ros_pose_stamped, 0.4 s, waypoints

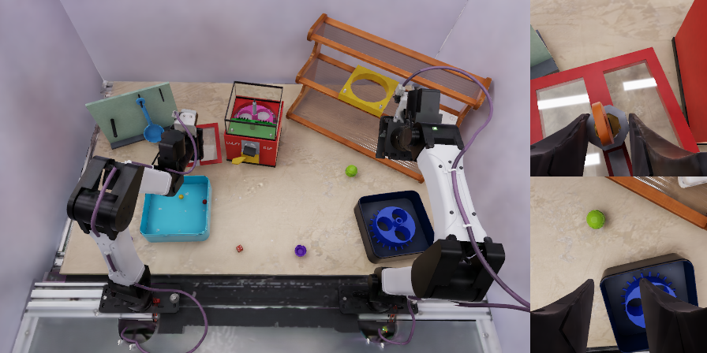R 329 -325 218, 57 -3 -82, -8 -100 -2, 44. L 462 204 75, 93 -15 -35, -15 -99 1, 37. Camera -155 3 963, 48 -2 -88, 0 -100 2
right_pose: {position: {x: 0.3292, y: -0.3250, z: 0.2183}, orientation: {x: 0.953, y: -0.040, z: 0.299, w: 0.005}}
right_gripper: {position: 0.0439}
left_pose: {position: {x: 0.4624, y: 0.2039, z: 0.0748}, orientation: {x: 0.819, y: -0.062, z: 0.569, w: 0.046}}
left_gripper: {position: 0.0367}

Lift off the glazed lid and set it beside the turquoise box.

right_pose: {position: {x: 0.3290, y: -0.3250, z: 0.2172}, orientation: {x: 0.954, y: -0.038, z: 0.297, w: 0.004}}
right_gripper: {position: 0.0450}
left_pose: {position: {x: 0.4544, y: 0.2078, z: 0.0328}, orientation: {x: 0.827, y: -0.062, z: 0.556, w: 0.044}}
left_gripper: {position: 0.0001}
